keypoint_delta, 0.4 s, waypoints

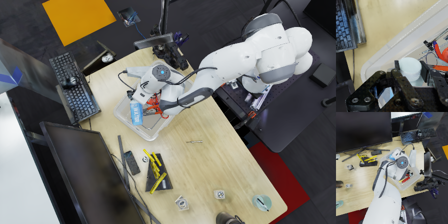R -169 1089 395, -43 90 3, 88 41 25, 39. Camera 1252, 0 96 28, 100 0 0

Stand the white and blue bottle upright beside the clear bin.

R498480491536515527467483507
